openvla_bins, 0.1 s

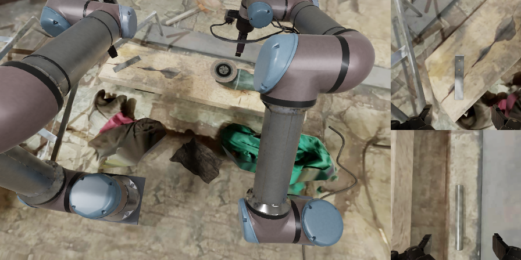R 194 -363 1061, -5 46 88, 19 -86 46, 88. L -317 -302 875, -1 31 95, 52 81 -26, 87. Camera 1030, 2 -31 -95

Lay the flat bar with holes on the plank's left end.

128 128 128 128 128 128 255 128 128 128 128 128 128 255
